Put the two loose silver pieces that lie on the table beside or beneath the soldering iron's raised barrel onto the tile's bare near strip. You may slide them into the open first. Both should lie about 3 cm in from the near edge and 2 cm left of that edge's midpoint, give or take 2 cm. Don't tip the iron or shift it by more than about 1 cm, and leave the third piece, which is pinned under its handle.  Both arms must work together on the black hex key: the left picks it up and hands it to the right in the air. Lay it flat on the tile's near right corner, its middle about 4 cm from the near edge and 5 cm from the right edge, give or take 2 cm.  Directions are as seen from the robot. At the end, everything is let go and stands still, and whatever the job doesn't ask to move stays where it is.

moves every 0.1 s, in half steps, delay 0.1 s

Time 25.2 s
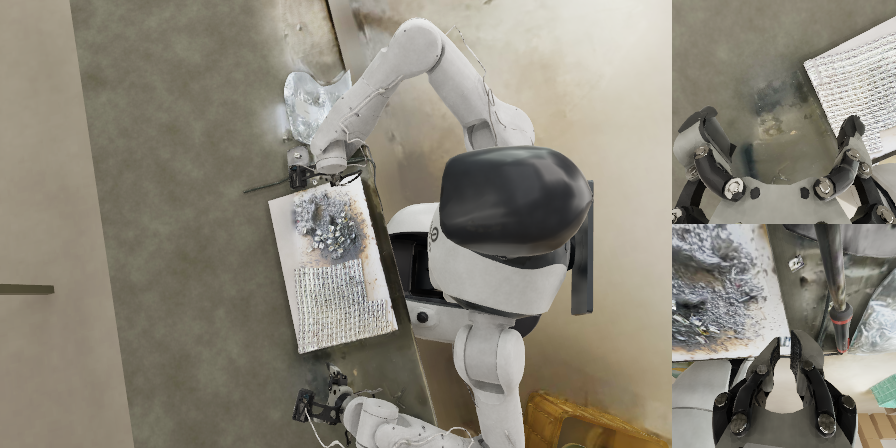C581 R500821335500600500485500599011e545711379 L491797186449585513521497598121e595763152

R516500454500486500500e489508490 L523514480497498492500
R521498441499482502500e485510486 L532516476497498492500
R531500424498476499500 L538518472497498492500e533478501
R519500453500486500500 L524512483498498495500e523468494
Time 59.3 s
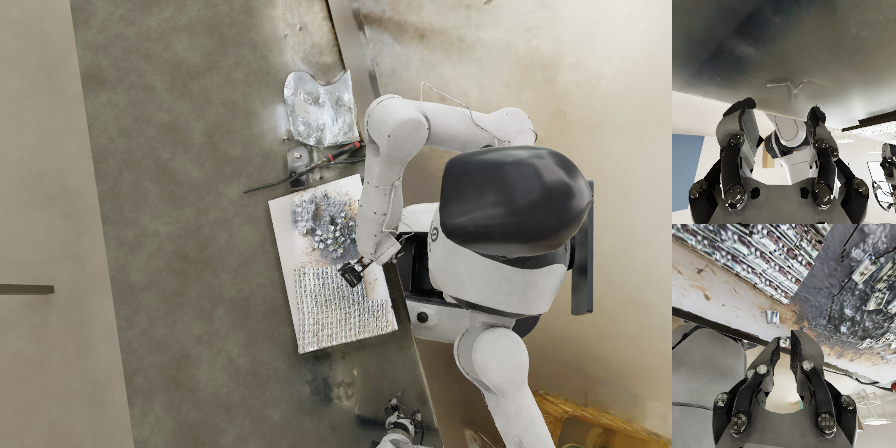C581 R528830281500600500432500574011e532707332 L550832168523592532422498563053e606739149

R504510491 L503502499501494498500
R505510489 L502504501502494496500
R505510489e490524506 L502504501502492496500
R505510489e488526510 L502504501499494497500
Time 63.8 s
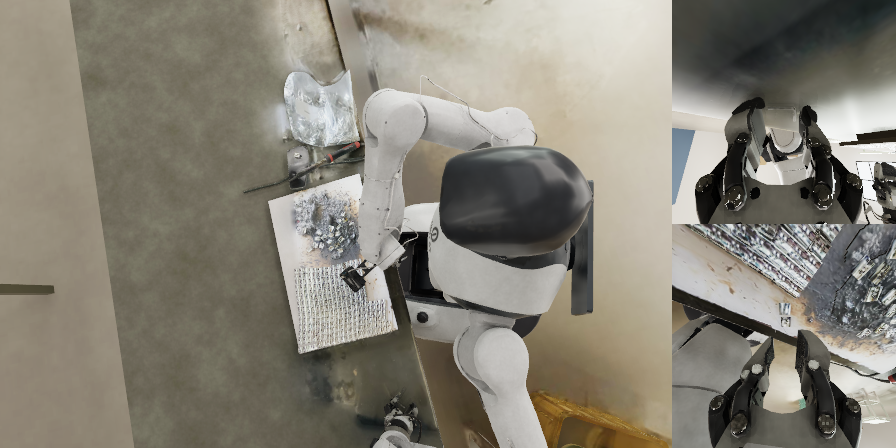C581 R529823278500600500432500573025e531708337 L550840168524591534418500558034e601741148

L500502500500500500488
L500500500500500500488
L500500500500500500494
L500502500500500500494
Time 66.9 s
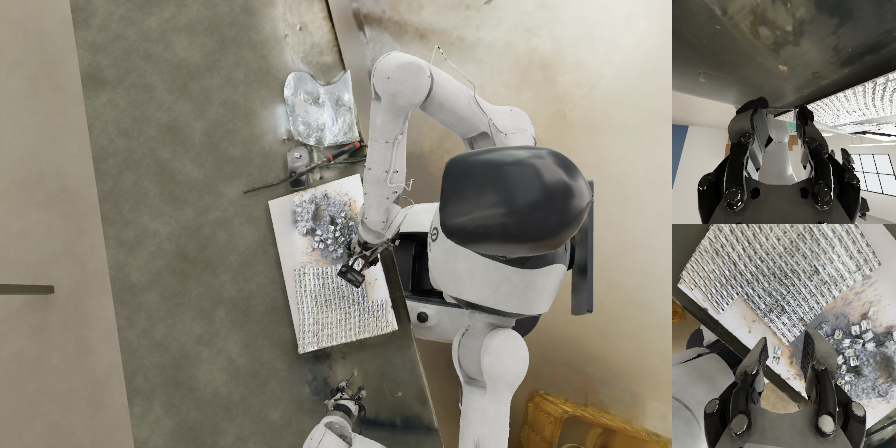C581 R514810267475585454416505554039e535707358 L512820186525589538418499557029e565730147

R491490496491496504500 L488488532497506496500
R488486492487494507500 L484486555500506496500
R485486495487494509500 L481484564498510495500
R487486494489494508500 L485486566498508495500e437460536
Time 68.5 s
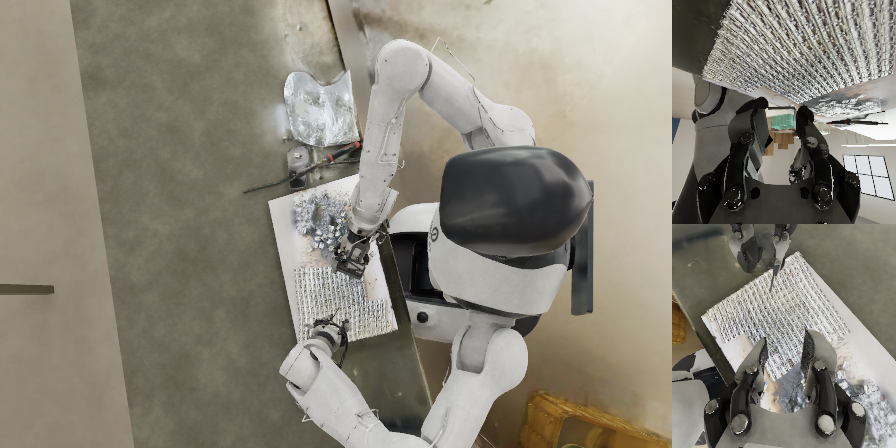C581 R505800260470560426408501538039e536713368 L501809232526589538416502554029e535705170

R488510483497500501500 L496492530496494504500
R492510480 L496492531497496505500
R492506485499500502500 L496494525499496502500e489470539
R494504486498498504500 L496494522e489468544
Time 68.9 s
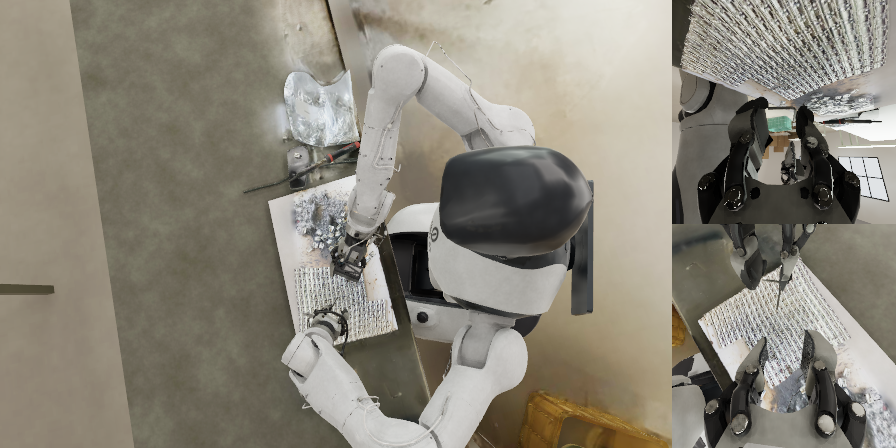C581 R504801258470559425408501538039e535715367 L500808237523590537414501551029e533699176

R495502488 L496496512496498503500
R496504491 L496498513
R495504493 L498496513499498502500
R496502491 L497496514e497480528
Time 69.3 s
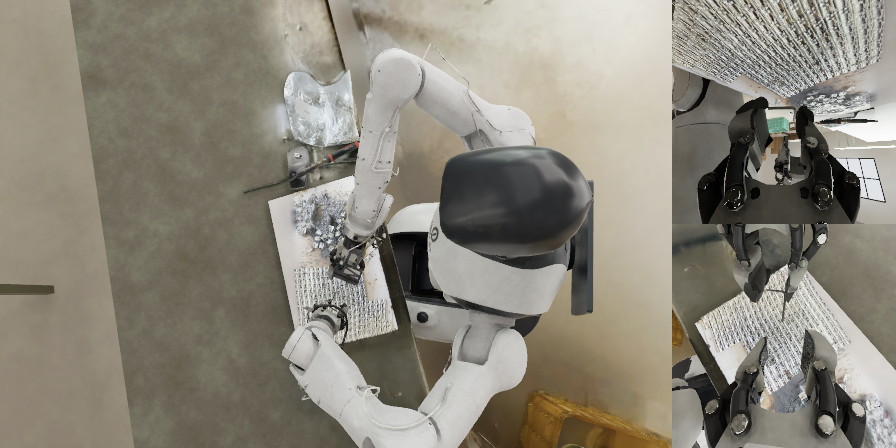C581 R503802256470558425407500537039e534716365 L500807240522591536413501550029e532695182

R496502491497500501500 L497496514501498503500e497478532
R496500491 L497498510
R498502495 L500498504
hold
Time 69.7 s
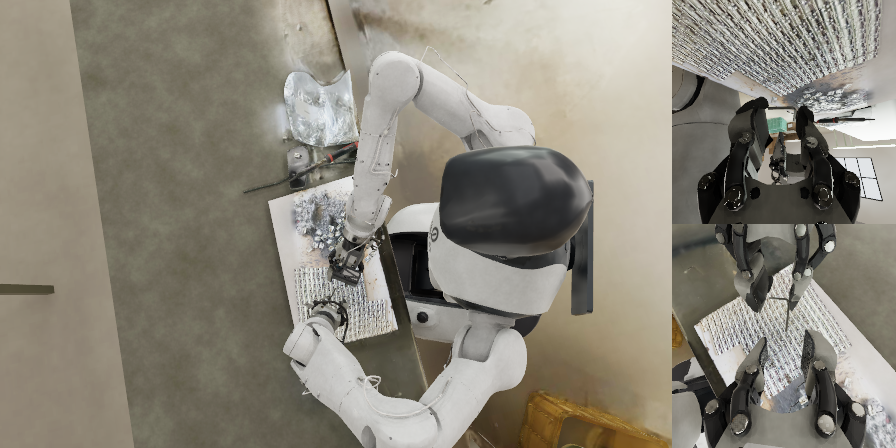C581 R502803255470557424407500537039e533717364 L500807243520591537413500549029e531692186

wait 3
R496504489
R494510481
R496512478
R496510482
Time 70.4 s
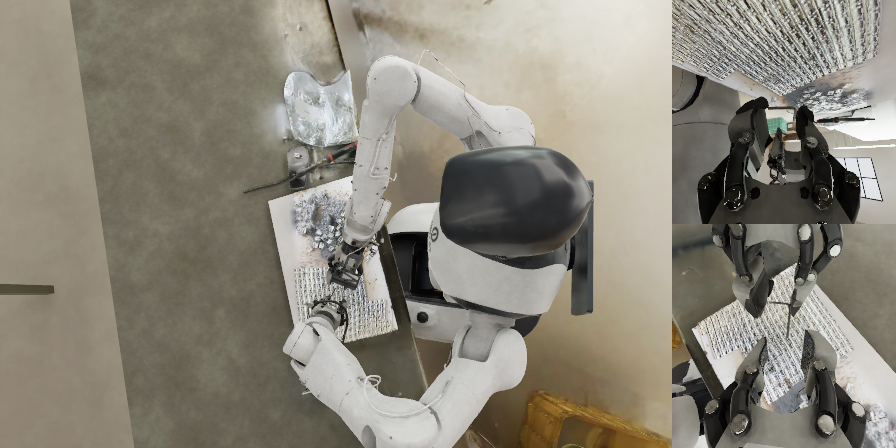C581 R501804252469557424407500537039e532719362 L499806243520591537413500549029e531692186

R496508485
R497506492
R499504493
R497506492
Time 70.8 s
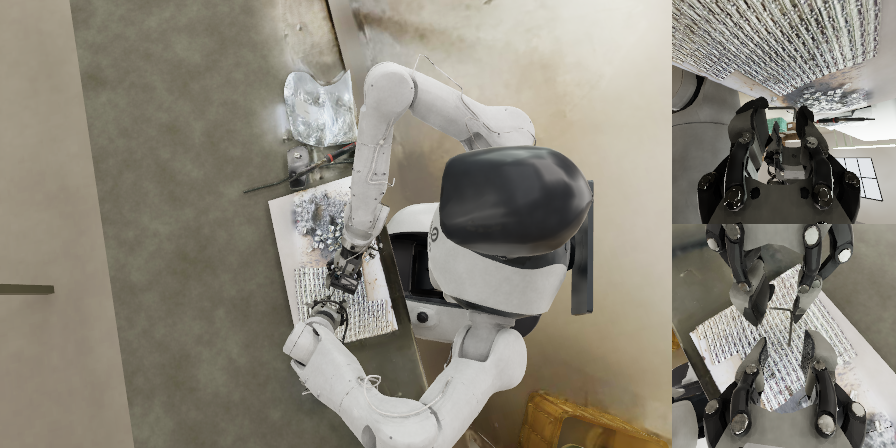C581 R501806250469557424407500537039e530720359 L499806243520591537413500549029e531692186

R496508489
R496508491
R496504494
R497502496
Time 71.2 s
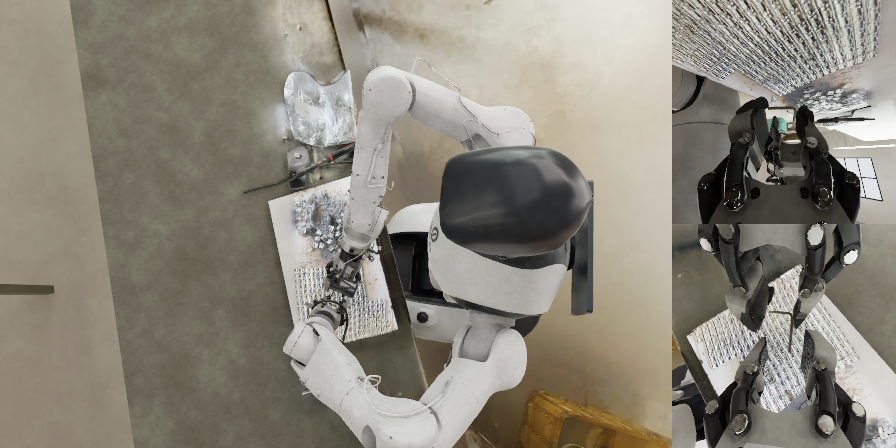C581 R500807248469557424407500537039e530721358 L499806243520591537413500549029e531692186

hold
hold
hold
R501500498500500500494
R501500498500500500494
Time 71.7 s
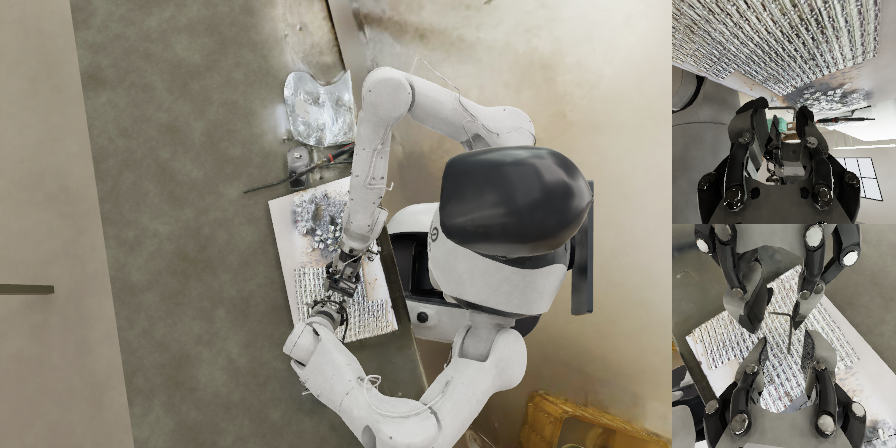C581 R500807248469557424407500537038e529722357 L499806243520591537413500549029e531692186

R500500500500500500488
R499500502500500500488
R499500502500500500488
R500500500500500500488
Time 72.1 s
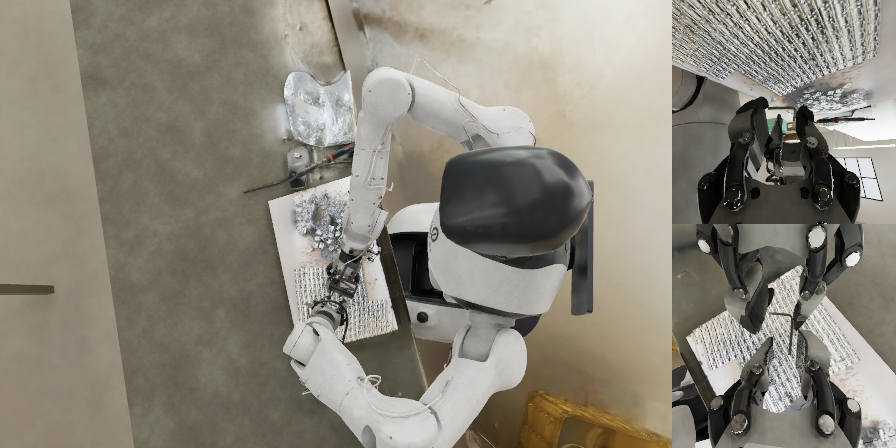C581 R500807247469557424407500537023e529722357 L499806243520591537413500549029e531692186

R499500502500500500488
R499500502500500500490
R500500500500500500492
R500500500500500500495
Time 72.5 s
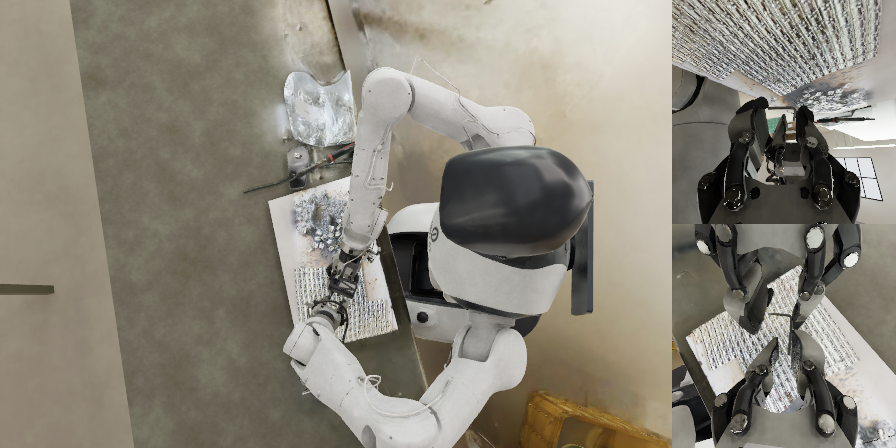C581 R500807247469557424407500537013e529722357 L500806243520591537413500549029e531692186

R500500500500500500495
R500500500500500500504
hold
hold
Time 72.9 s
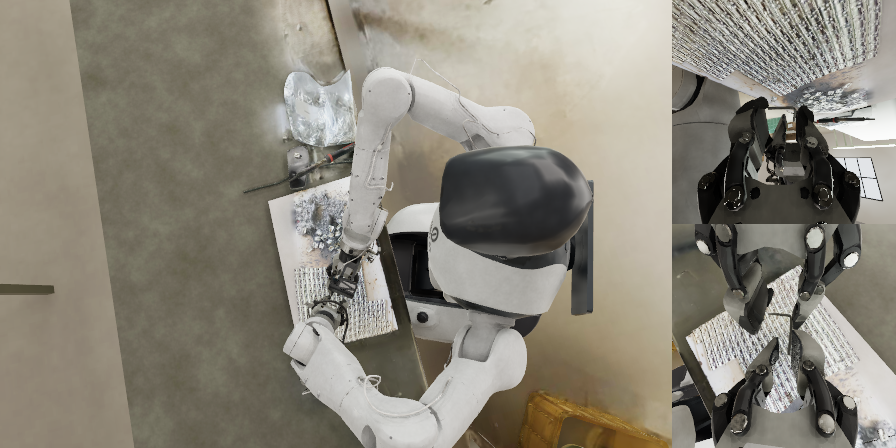C581 R500807247469557424407500537013e529722357 L500806243520591537413500549029e531692186

hold
L500500500500500500535
L500500500500500500535
L500500500500500500525
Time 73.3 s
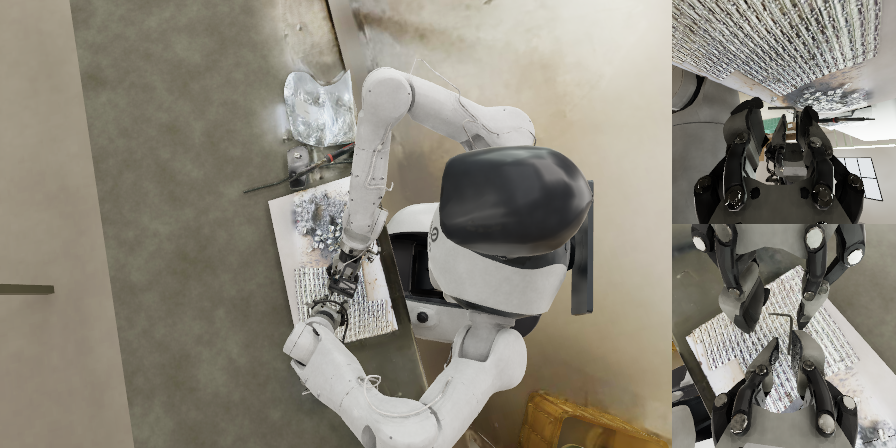C581 R500807247469557424407500537013e529722357 L500806243520591537413500549048e531692186

L500500500500500500507
hold
hold
hold
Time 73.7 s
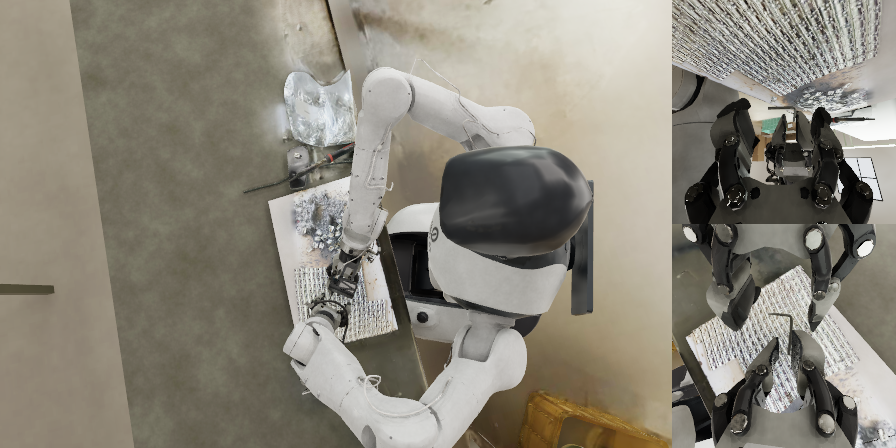C581 R500807247469557424407500537013e530721358 L500806243520591537413500549064e531692186

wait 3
R510500525 L496484494
R519500547 L493468487
R518506567504502500500 L492462480
R515508572505502498500 L496462478e524470505
R512508566505502498500e527496554 L497466479e522468513
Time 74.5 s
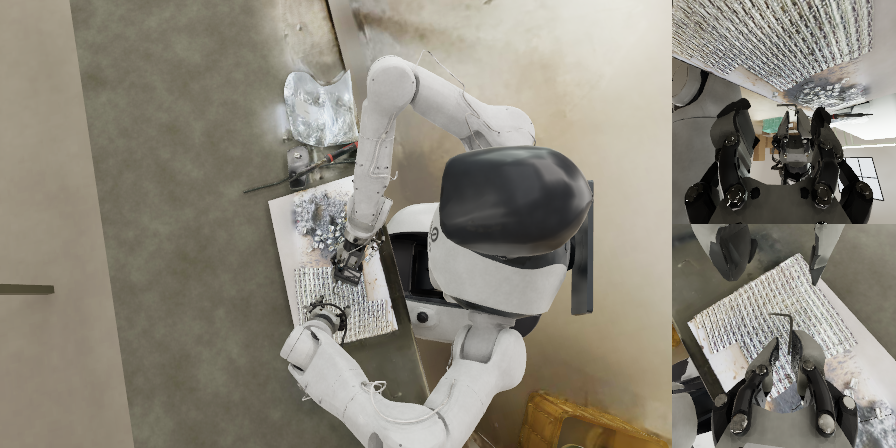C581 R503808257469558425407500537013e533720364 L499800241520591537413500549064e534689185

R511510568506502496500e529498555 L504472475
R512512571507504495500 L511476474
R510512574508504497500 L513474475
R507508548507502499500 L508482484e515476519
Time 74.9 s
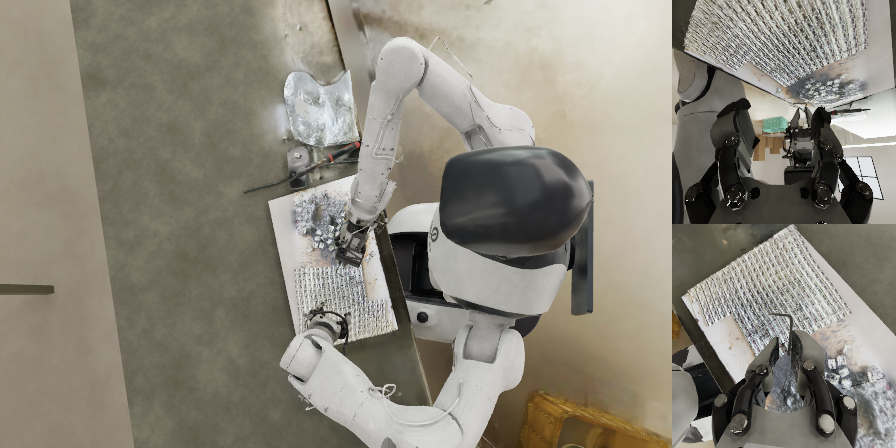C581 R506810270470562428408500539013e538718374 L500795236520591537413499549064e539684185

R506510550506502496500 L508482484e515470528
R511510564506502496500e536498545 L513480475
R508512578508504497500e545500554 L512476472
R506508550505502498500 L508484484
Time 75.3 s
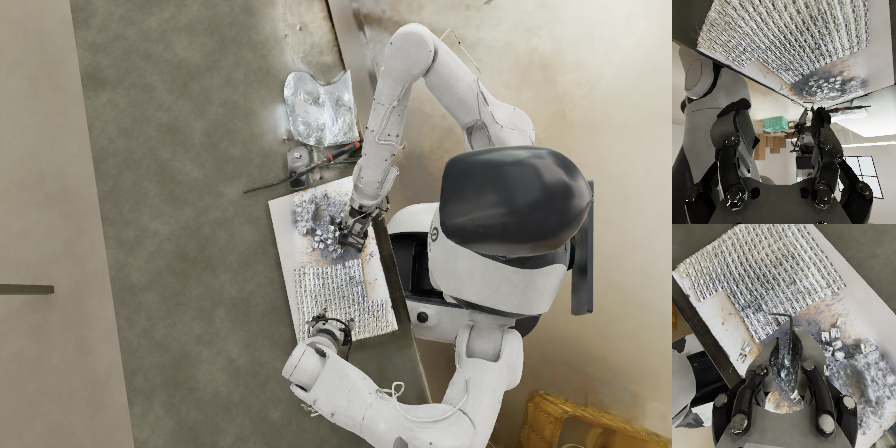C581 R507812282470566431408500540013e544717381 L501790232520591537413499549064e543680187

R506508550505502498500 L504494493e504482529
R512510562508502497500 L505500498e497480541
R510512574509504496500 L503502495
R507506548505502498500e534502530 L502502496
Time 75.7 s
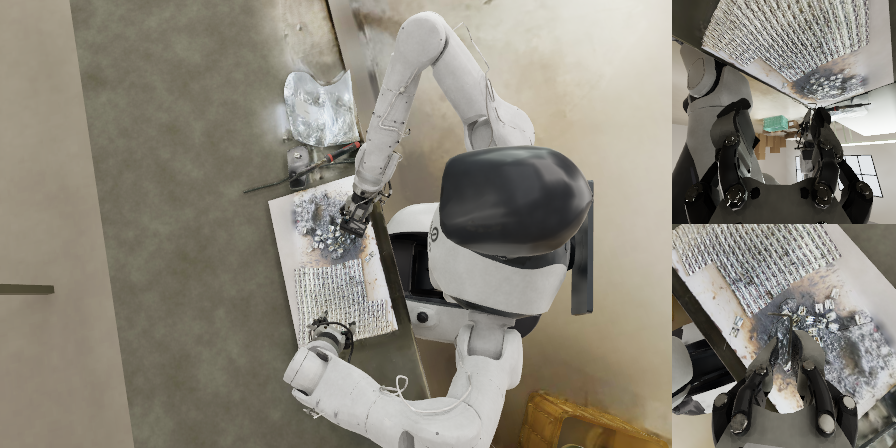C581 R509814294471570434409500541013e551716388 L502789231520591537413499549064e545677190

R504508549505504498500e538508532
R510510561506502496500 Le497490528
R510512574508504497500 Le496488534
R504506549505504498500 L503502495
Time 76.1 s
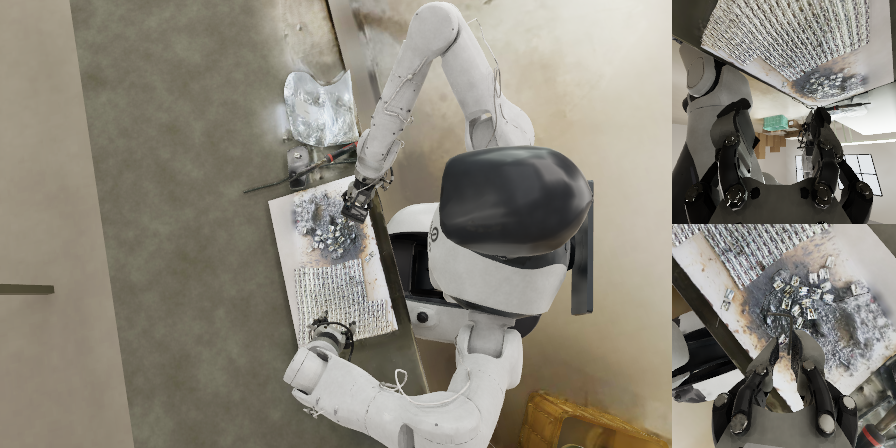C581 R511816305471573438409500542013e558716394 L502789231520591537413499549064e545676193

R507508548505502498500
R509512563506502496500
R509516576509504496500e557514533 Le497496519
R502510550505504498500e541514525 Le497494523
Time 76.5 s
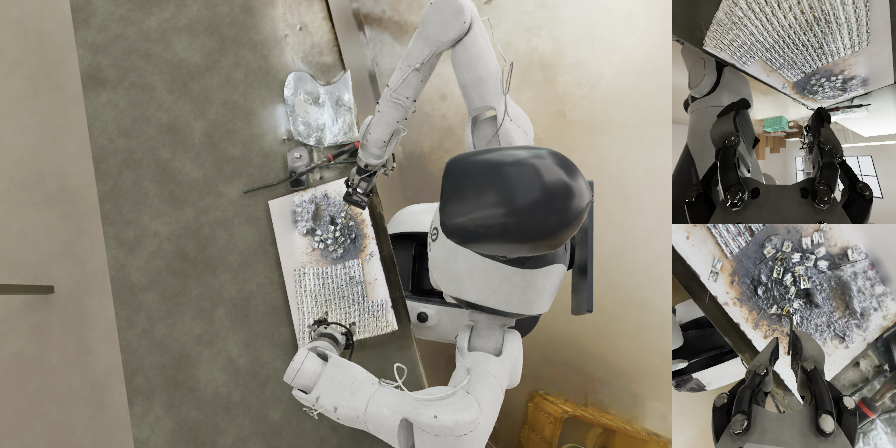C581 R513819317473576442410501543013e566716398 L502789231520591537413499549064e544675195

R500516540503504499500
R504524542
R504526545503502499500
R503516526
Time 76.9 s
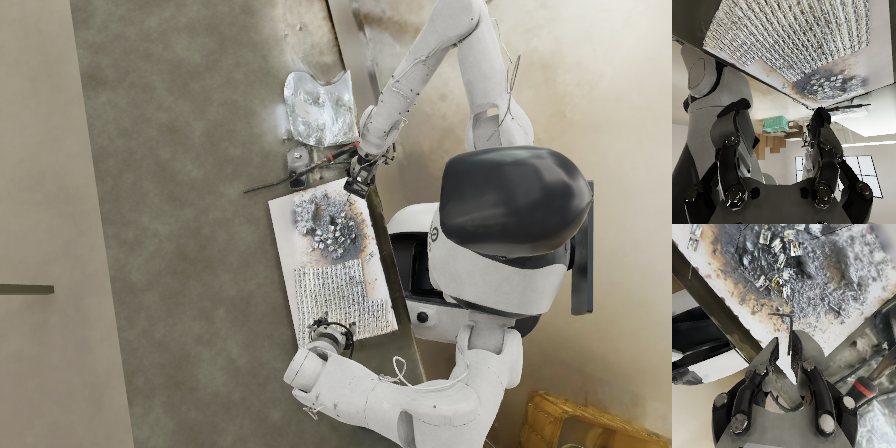C581 R514823326472578444410500544013e572718402 L502789231520591537413499549064e544675198

R498516517 Le496498518
R499520515 Le496496521
R503524517
R503520513
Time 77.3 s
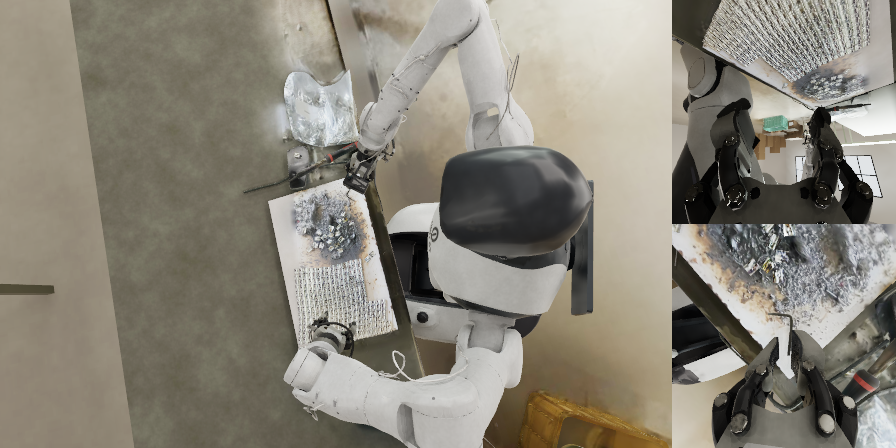C581 R514826329472578444411500545013e572720402 L502789231520591537413499549064e544674200

R503514508
R504512506
R502512505
R501514507
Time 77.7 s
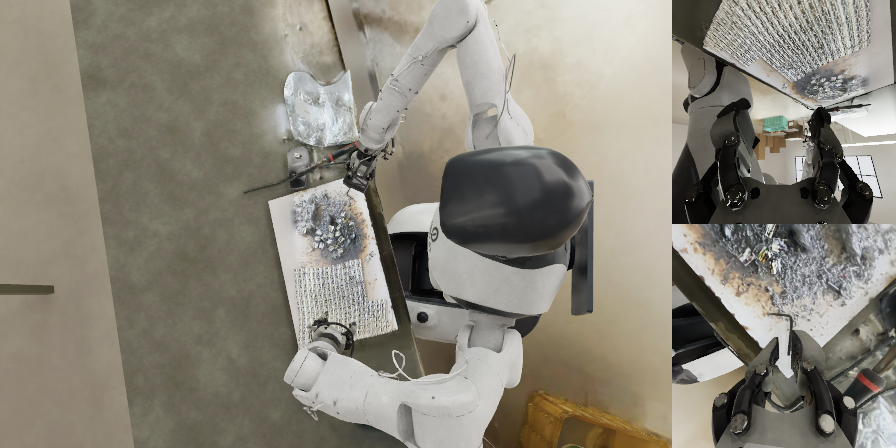C581 R514829331472578444411500545013e572721403 L502789231520591537413499549064e544674201

R501512507e504512504 Le497498514
R501510507e504512504 Le497498514
R500506504
hold
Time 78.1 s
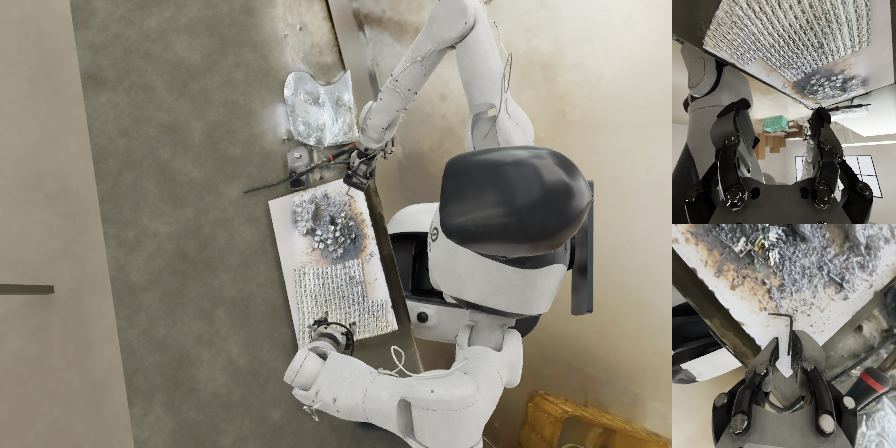C581 R514831332472579445411500545013e572723403 L502789231520591537413499549064e544674202

hold
hold
R500500500500500500522
R500500500500500500522
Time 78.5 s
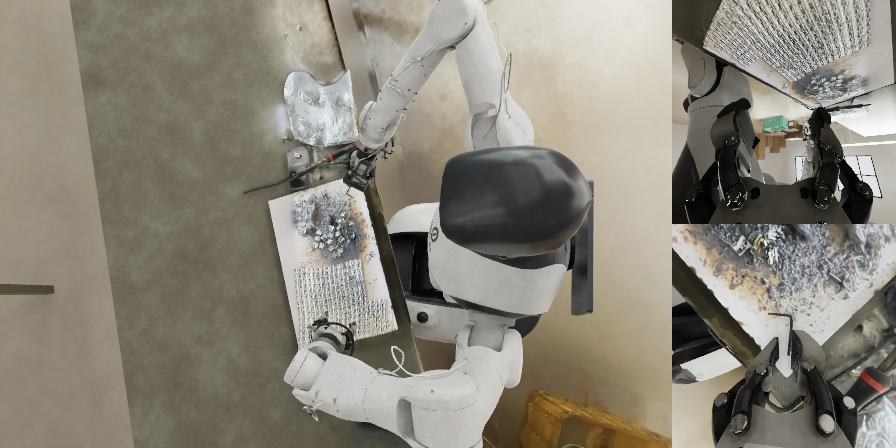C581 R514831332472578445411500545016e572723403 L502789231520591537413499549064e544674202

R500502500500500500515
R502502501
hold
hold
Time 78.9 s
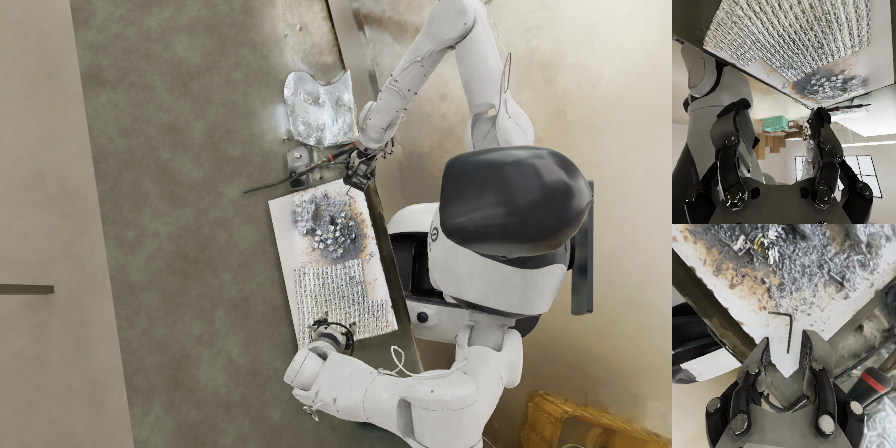C581 R514831332472579445411500545034e573722403 L502789231520591537413499549064e544674202

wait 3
R500484500
R501468503
R502452505
R501444507
R503426513
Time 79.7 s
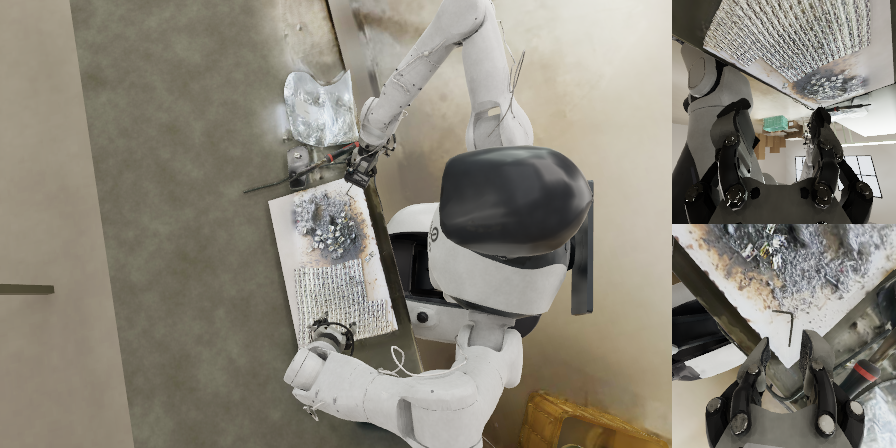C581 R515825333473579445411501545034e578721404 L502789231520591537413499549064e544674202

R504414520e587496514
R498442513e557504511
R492476503
hold
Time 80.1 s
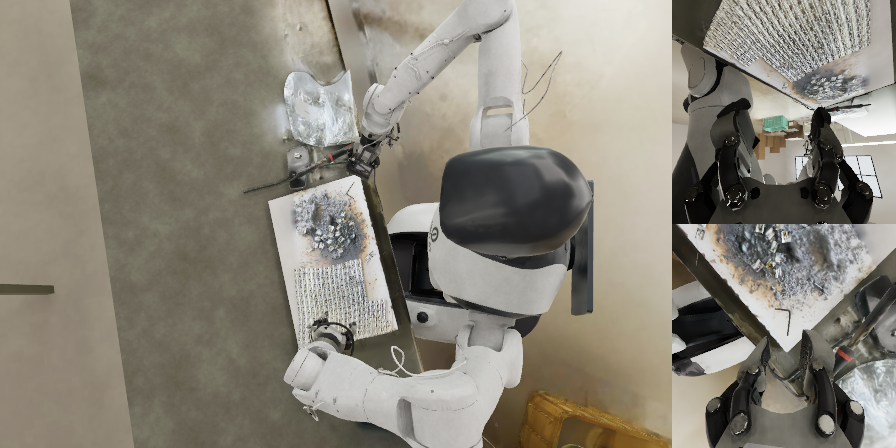C581 R516813336472578445411500545034e589719406 L502789231520591537413499549064e544674202

hold
hold
hold
hold
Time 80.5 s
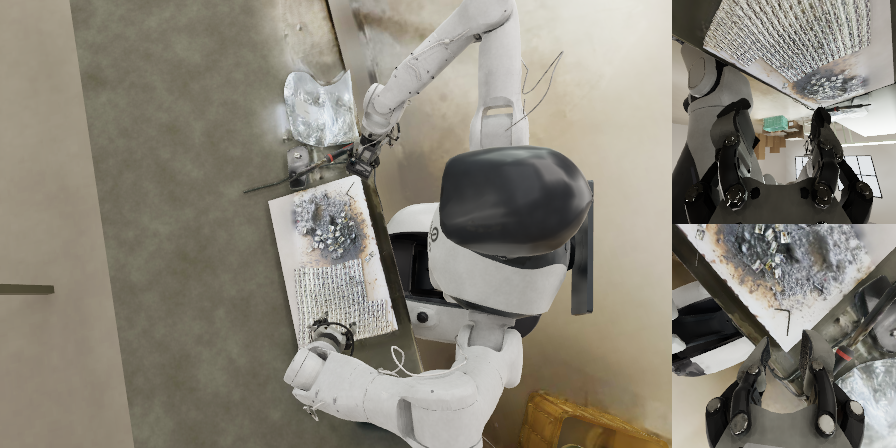C581 R516812336472578445411500545034e589719406 L502789231520591537413499549064e544674202

hold
hold
hold
hold
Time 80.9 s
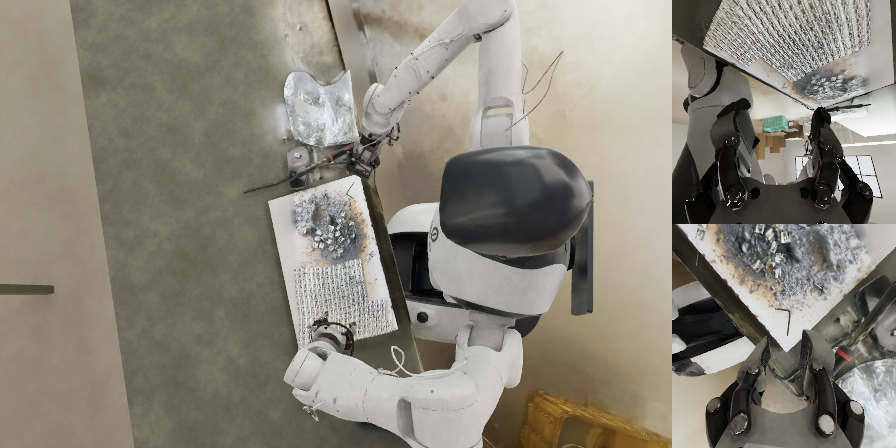C581 R516812336472578445411500545034e589719406 L502789231520591537413499549064e544674202

hold
hold
hold
hold
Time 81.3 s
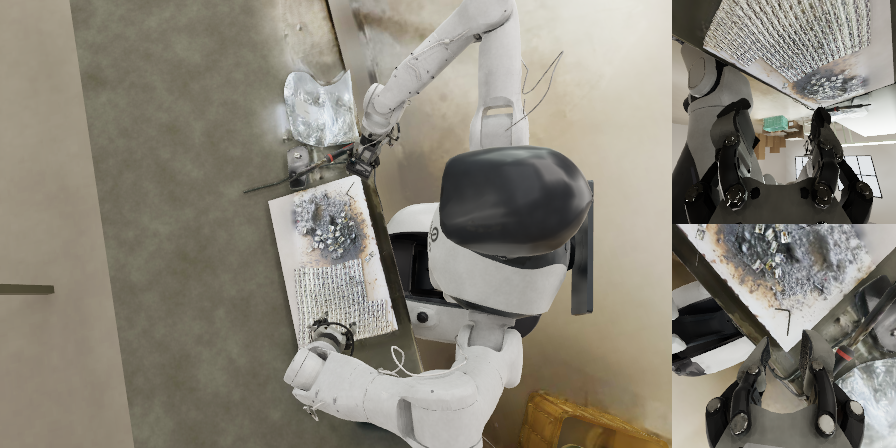C581 R516812336472578445411500545034e589719406 L502789231520591537413499549064e544674202

done
